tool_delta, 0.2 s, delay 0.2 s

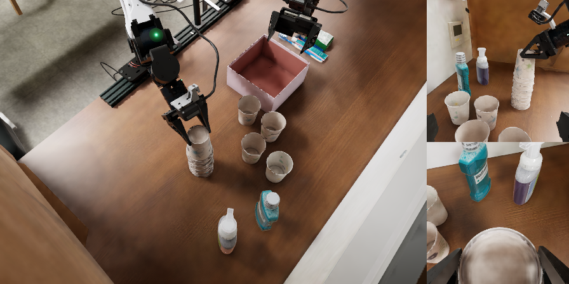R -37 670 364, 47 59 -66, -82 0 -58, 54. L 193 621 616, -45 1 -89, -89 -2 45, 91. Camera 871, 0 89 46, 100 0 0

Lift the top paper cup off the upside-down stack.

R529500485500503500495 L500500500500500500501
